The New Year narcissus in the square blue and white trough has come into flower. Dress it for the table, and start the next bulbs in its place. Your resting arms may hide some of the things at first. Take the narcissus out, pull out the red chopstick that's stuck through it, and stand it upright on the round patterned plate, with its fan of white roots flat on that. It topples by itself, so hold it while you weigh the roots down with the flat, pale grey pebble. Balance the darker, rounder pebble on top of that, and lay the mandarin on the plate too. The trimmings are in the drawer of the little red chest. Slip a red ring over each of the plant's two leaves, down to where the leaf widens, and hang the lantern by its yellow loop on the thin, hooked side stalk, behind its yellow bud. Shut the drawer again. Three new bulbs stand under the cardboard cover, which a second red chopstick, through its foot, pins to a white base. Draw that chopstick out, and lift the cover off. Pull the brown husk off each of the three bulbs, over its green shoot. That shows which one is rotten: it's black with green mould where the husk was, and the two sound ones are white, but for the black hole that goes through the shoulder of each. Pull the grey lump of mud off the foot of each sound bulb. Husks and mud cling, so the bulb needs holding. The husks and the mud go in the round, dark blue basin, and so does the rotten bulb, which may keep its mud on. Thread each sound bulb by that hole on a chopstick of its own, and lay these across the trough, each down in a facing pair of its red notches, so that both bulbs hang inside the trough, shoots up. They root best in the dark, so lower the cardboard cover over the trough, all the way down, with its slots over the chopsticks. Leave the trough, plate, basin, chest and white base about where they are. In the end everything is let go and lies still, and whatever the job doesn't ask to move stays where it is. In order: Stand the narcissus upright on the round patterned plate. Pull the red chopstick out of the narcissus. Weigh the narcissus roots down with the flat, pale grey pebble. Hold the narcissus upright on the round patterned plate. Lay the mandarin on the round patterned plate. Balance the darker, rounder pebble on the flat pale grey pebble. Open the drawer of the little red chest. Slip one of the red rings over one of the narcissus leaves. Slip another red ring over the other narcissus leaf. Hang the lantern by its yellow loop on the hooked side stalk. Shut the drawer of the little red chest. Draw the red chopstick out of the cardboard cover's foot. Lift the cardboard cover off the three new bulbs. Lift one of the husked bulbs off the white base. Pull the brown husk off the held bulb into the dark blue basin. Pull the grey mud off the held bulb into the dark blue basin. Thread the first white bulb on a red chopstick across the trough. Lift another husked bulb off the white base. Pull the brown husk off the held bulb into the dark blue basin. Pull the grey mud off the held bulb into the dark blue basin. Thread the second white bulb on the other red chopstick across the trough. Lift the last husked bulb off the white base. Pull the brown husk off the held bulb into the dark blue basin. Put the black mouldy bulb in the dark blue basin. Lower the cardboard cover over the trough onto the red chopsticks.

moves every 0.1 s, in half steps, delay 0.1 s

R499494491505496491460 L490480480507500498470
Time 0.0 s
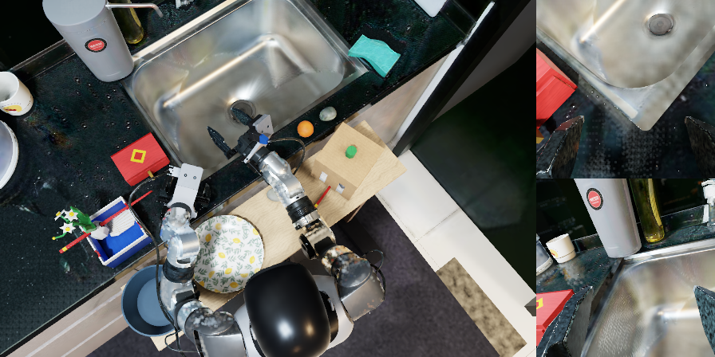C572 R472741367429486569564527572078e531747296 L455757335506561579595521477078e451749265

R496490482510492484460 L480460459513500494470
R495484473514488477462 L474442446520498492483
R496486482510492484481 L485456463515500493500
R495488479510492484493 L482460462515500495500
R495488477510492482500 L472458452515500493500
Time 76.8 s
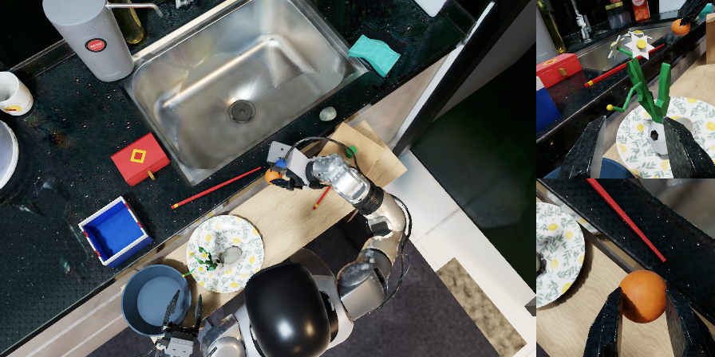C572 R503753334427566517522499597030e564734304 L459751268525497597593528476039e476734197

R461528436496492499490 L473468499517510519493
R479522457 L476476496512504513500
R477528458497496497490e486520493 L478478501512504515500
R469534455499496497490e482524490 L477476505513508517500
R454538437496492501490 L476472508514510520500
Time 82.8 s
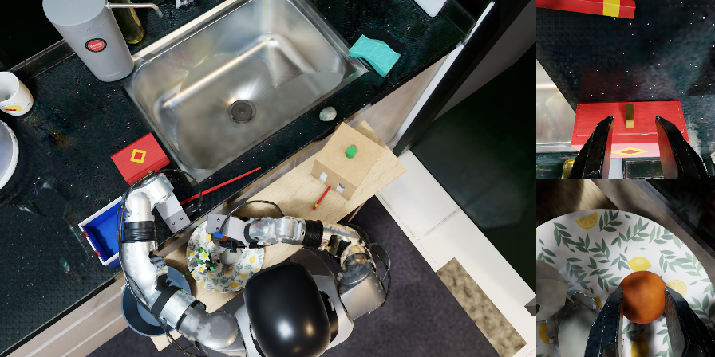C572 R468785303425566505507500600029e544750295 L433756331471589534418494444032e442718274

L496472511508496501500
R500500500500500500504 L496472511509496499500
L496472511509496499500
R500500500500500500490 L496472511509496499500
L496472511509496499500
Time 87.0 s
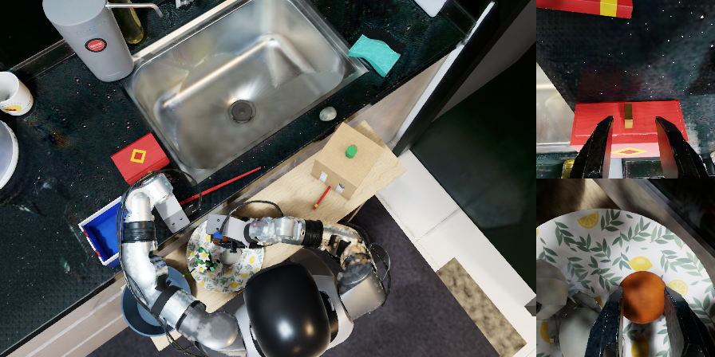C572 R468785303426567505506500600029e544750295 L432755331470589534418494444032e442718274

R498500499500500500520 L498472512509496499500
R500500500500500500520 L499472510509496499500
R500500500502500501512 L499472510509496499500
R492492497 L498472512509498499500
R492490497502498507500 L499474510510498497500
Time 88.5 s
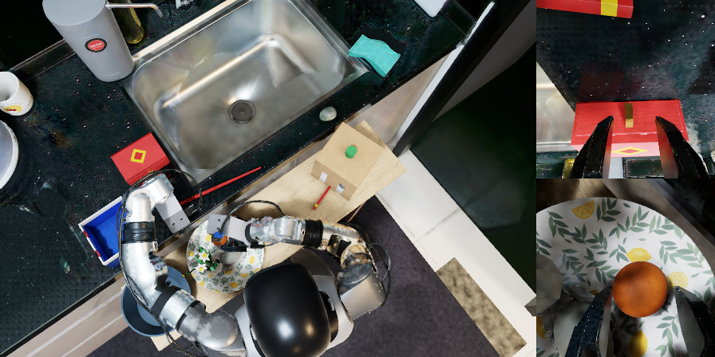C572 R470786304428569505507500600048e544750295 L432755331470589534418494444032e442718274

R491490497502498507500 L498474512509496499500
R490488499502500507500 L499474510510496497500
R491488497502500507500 L497474509507498498500
R491488497500500506500 L499474510508498496500
R491488495500498506500 L497474509507496498500
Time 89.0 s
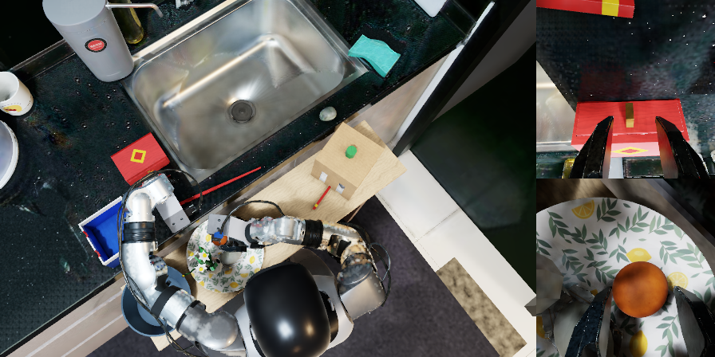C572 R470787304428569505507500600048e544750295 L432755331470589534418493444032e442718274

R491490495500498506500 L498472512509496499500
R491488497500498506500 L498472512510496497500
R491488497500500506500 L498472512510498497500
R491488497500500506500 L498472512510498497500
R492488499502500507500 L498472512509498499500
R491488497502498507500 L498472512509496499500
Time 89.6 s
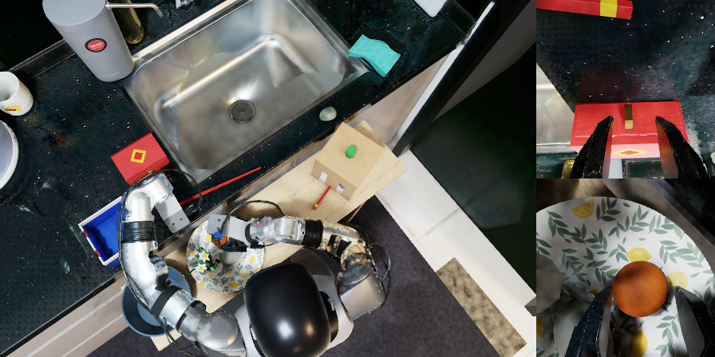C572 R470787304428569505507500600048e544750295 L432756331470589534418494444032e442718274

R491488497502498507500 L498472512509496499500
R491488497500498506500 L498472512509498499500
R491488497500498506500 L498472512509498499500
R491488497500500506500 L498472512509498499500
R490488499502500507500 L499472510509496499500
R490488499502500507500 L499472510511496500500
R506462496502498507500 L496480518511496500500
R519436494500498506500 L492492523510496497500
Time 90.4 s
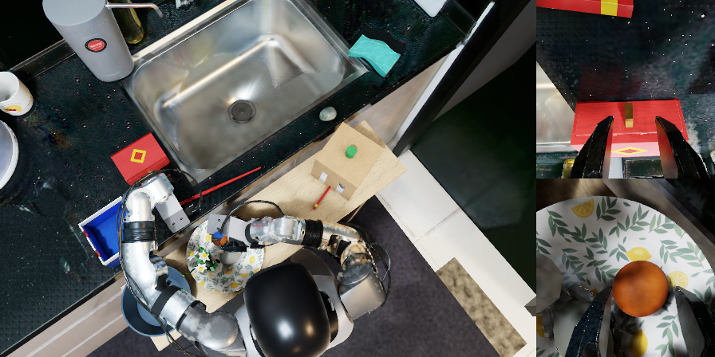C572 R470786304428569505507499600048e545750295 L433756331470589534418494444032e443718274

R518432491499498508500 L488492521509496499500
R531442502500506506500 L485492518508496501500
R546450520504516508500 L488490521508496501500
R553452525504518506500 L488494521506496500500
R553454531504520506500 L490486518506496500500
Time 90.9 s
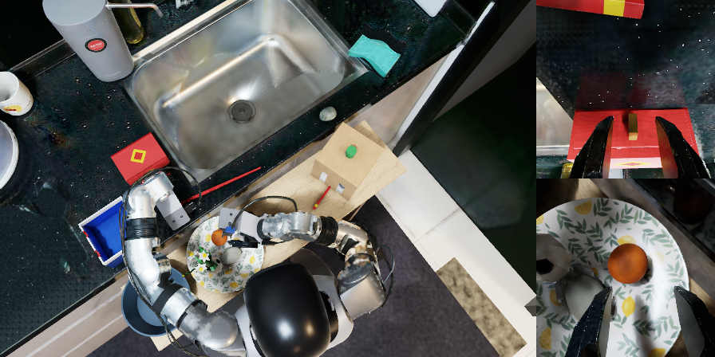C572 R480775307428569512514498599048e550750296 L431760334470589534418494443032e444719276

R554458540504522506500 L491478514508496501500
R558462546502526505500 L493474513509496499500
R538472530502518505500e533488503 L495472513509498499500
R537472534501518504500e533484509 L494472511509498499500
R538468537498518506500 L496472511508498501500
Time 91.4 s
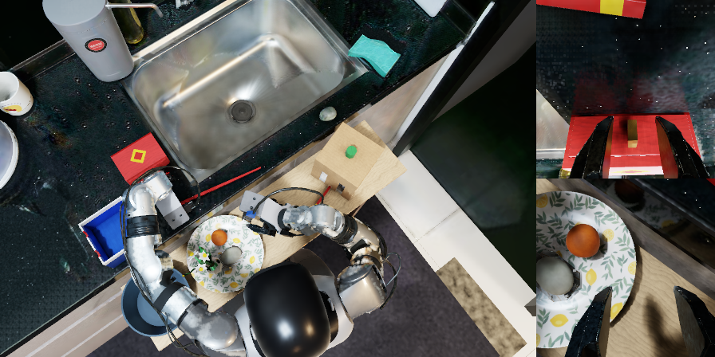C572 R493769316432569525531496595048e556749295 L431761334470589534418494443032e445719277

R542458549499524508500 L498472512508498501500
R532470537500518506500 L496474511508496501500
R532470541501518504520e530476511 L498474512509496499500
R540468550499520504520e539464516 L498474512509498499500
R543462558498524506510 L498474512509498499500
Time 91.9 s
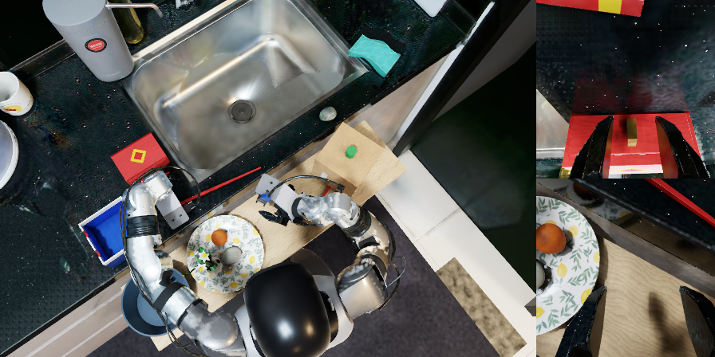C572 R502764325437569535544494590066e561745297 L431761334470589534418494443032e445719277

R522466540499516510500 L498474512509498499500
R525468545499518508500 L496474511509498499500
R533466556500520506500e532458511 L496474511509496499500
R541462565500524506500e538446513 L496474511509496499500
R524470547499518508500 L494474511508496501500
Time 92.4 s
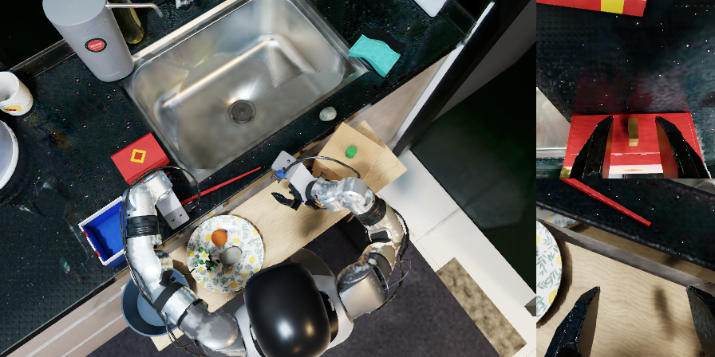C572 R511758336443569544557495582067e567738299 L431760334470589534418495443032e445719277

R518472545499516510500 L496474511508498501500
R529468557499520508500 L497474509509498499500
R544462573502526507500e520456509 L497474509509496499500
R533470556502520505500e520462505 L496476511509496499500
R532476554502520505500 L496474511509496499500
